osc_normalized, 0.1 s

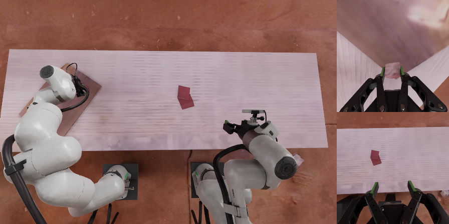R 344 -362 381, 46 -1 -89, 1 -100 2, 91. L 589 533 71, 2 -1 -100, 95 30 2, 50. Camera 295 3 1132, 13 -5 -99, -1 -100 5

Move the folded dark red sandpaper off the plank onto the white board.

[0.000, 0.000, 0.000, 0.000, 0.000, 0.000, -1.00, 0.066, -0.058, 0.000, 0.000, -0.002, 0.037, 0.16]
